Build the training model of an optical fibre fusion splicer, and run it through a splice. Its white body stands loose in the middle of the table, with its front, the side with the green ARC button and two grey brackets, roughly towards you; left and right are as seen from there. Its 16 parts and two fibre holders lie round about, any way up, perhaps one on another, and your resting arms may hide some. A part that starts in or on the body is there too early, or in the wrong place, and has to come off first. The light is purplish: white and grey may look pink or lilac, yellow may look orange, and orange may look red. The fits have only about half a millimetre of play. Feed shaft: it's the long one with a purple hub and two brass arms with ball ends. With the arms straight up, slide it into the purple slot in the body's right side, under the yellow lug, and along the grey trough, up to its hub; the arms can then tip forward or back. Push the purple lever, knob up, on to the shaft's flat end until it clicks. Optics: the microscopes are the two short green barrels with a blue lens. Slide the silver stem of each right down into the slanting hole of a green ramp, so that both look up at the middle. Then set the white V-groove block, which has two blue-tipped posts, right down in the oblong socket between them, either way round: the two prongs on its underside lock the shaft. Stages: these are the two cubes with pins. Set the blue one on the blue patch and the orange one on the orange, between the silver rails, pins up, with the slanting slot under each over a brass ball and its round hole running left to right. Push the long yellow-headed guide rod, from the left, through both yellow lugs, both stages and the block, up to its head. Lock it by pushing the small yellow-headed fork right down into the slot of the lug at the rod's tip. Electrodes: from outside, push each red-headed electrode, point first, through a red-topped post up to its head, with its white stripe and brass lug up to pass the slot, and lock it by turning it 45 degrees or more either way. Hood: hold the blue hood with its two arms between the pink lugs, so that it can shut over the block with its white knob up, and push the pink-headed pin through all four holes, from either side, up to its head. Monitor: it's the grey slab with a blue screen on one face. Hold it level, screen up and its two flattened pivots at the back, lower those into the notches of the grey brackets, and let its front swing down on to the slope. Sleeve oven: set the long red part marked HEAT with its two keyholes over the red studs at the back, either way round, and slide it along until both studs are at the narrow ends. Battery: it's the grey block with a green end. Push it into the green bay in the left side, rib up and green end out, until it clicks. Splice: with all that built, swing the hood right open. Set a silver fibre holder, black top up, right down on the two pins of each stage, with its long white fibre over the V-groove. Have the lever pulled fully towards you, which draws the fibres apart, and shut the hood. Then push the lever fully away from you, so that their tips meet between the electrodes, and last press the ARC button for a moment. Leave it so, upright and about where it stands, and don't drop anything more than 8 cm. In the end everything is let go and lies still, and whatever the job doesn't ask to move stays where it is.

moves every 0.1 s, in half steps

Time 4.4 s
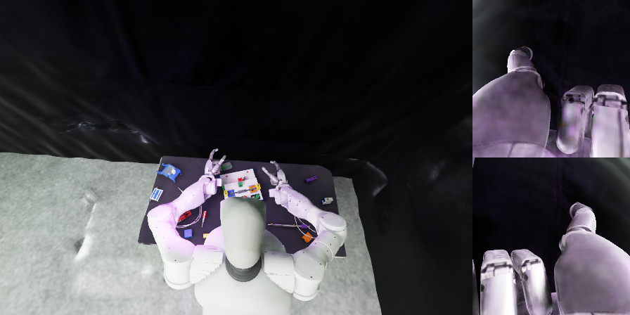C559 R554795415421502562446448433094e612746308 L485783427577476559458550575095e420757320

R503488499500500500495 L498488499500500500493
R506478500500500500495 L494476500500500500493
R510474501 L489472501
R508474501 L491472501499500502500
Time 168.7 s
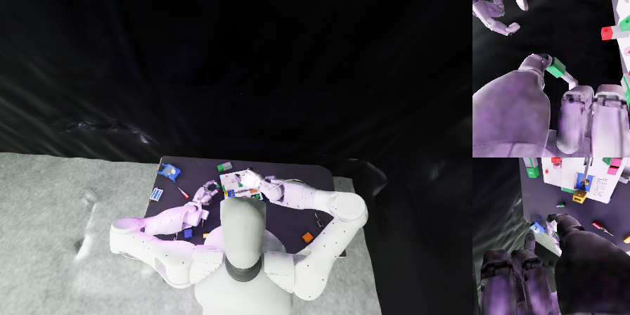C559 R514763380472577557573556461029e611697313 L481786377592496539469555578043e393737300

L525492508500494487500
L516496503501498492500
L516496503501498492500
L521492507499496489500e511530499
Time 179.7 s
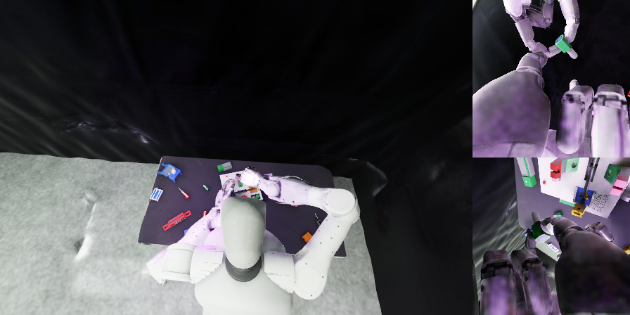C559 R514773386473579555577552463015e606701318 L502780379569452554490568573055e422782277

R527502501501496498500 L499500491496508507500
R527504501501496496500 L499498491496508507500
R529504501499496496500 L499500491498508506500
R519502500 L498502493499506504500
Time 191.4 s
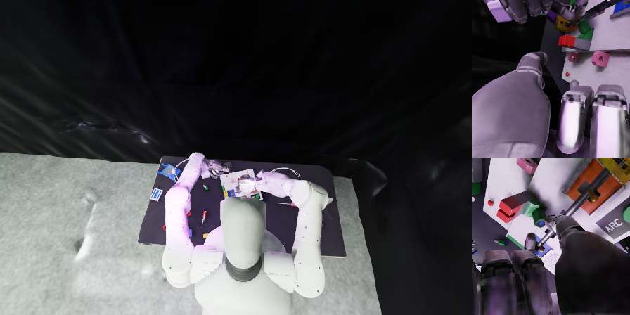C559 R517810389480586547598520506026e579708332 L497803409586526456498587548055e439744337

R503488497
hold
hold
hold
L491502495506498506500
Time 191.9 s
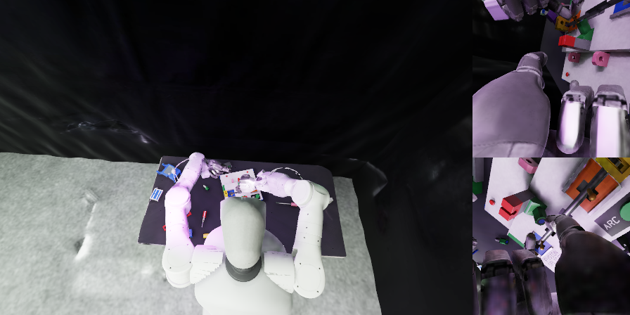C559 R517809388480586547598520506026e579707332 L497803409586526456498587548055e439744337

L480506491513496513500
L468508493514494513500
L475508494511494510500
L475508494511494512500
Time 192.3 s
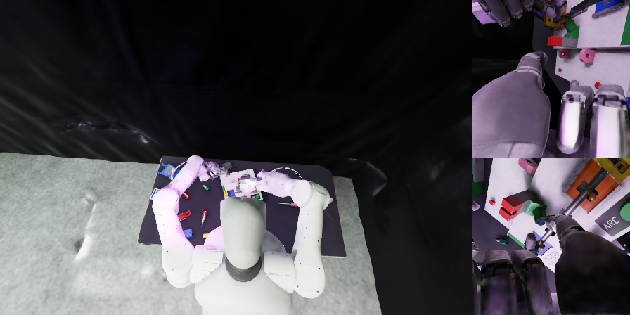C559 R517809388480586547598520506026e579707332 L493805407584538462489582556055e427741333

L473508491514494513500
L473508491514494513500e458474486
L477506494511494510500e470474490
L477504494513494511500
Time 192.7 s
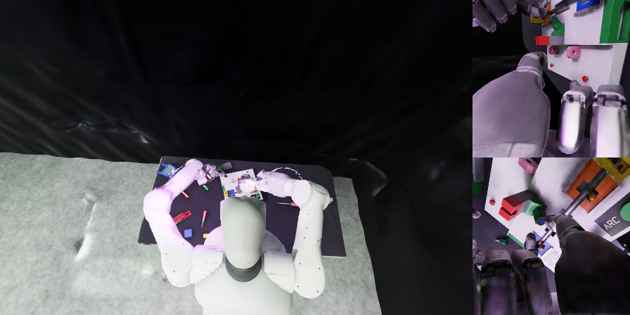C559 R517809388480586547598520506026e579707332 L488807405581550471478573564055e418736330

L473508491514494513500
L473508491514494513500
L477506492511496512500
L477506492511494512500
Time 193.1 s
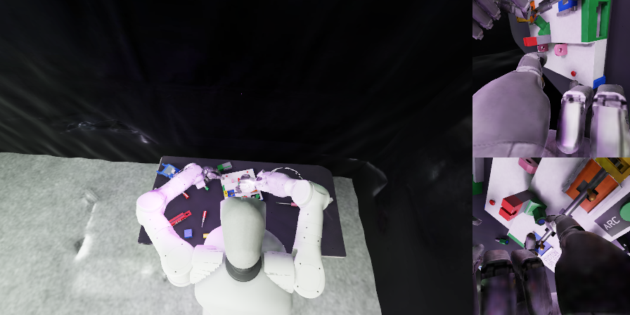C559 R517809388480586547598520506026e579707332 L483808402577560479469564570055e412734326

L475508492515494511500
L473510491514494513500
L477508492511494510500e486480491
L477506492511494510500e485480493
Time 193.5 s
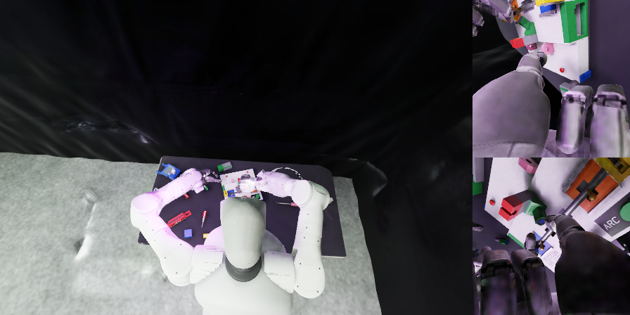C559 R517809388480586547598520506026e579707332 L478810400572569489461554575055e408732323

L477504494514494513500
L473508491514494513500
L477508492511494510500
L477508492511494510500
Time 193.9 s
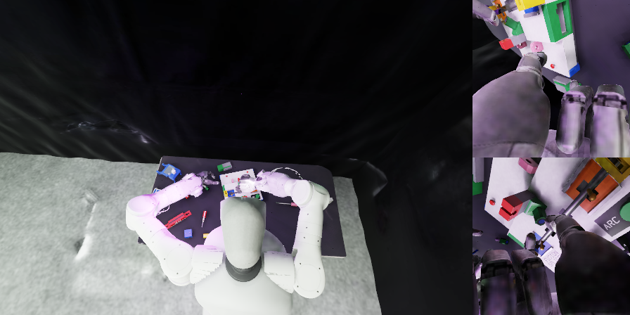C559 R517809388480586547598520506026e579707332 L474812399566575497454543577055e405730321

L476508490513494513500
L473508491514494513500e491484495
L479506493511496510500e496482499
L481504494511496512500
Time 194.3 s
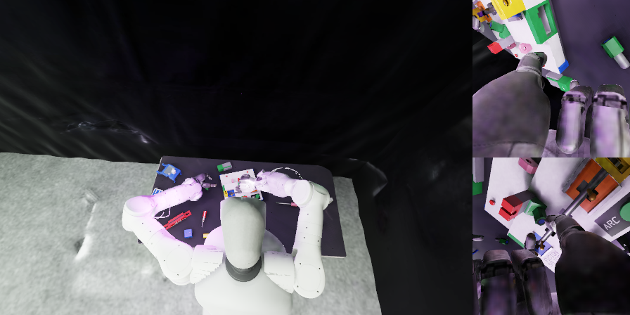C559 R517809388480586547598520506026e579707332 L469814396558581508447530579055e403728319

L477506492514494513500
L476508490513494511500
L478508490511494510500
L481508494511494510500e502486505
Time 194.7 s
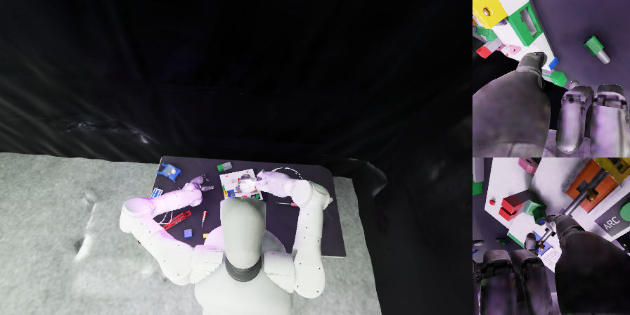C559 R517809388480586547598520506026e579707332 L464816394550585519442517579055e402727317

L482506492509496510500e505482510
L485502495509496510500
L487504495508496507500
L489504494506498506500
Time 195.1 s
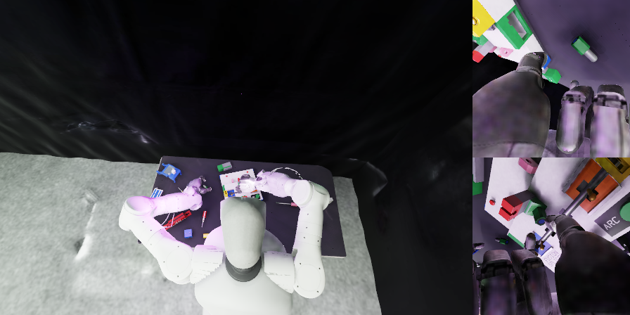C559 R517809388480586547598520506026e579707332 L461816393544586525439508579055e402725319

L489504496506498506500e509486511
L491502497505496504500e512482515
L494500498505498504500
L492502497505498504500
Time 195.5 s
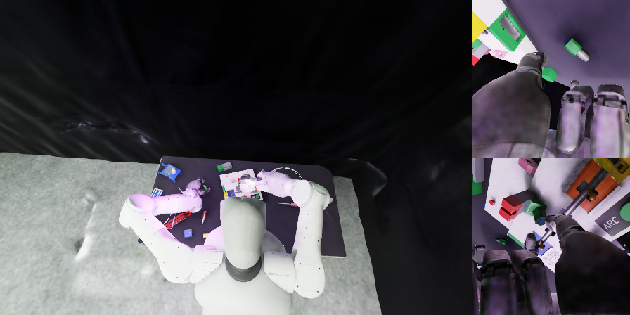C559 R517809388480586547598520506026e579707332 L459817392541586529438503578055e404723320

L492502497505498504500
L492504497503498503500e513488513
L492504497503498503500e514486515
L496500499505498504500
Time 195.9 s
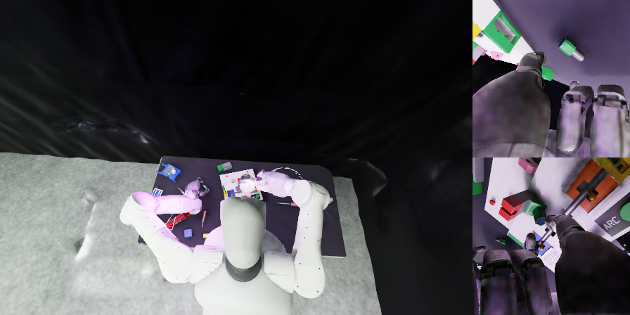C559 R517809388480586547598520506026e579707332 L458818392538587532437499577055e405722322

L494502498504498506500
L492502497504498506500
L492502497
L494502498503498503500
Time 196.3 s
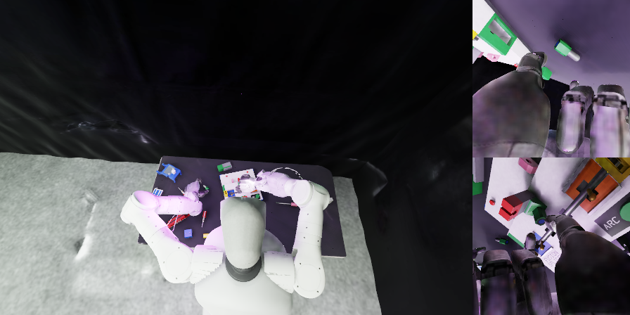C559 R517809388480586547598520506026e579707332 L456818391534587536436494576055e407721323

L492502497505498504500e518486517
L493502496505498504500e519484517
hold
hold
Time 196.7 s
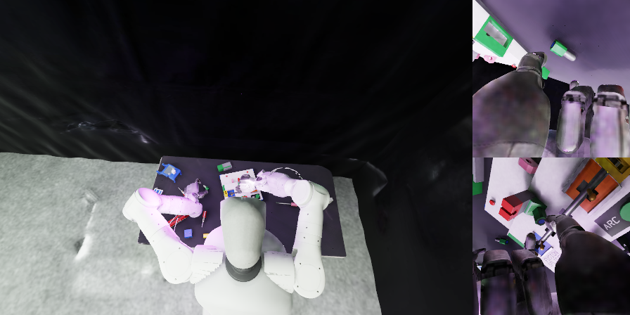C559 R517809388480586547598520506026e579707332 L455819390532587538435491575055e409720326

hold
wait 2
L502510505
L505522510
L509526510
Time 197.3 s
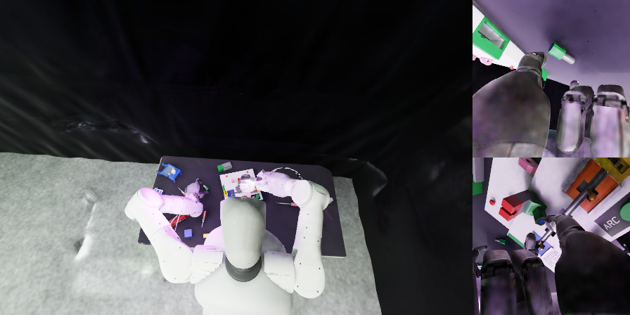C559 R517809388480586547598520506026e579707332 L456821392532587539435491575055e410722326

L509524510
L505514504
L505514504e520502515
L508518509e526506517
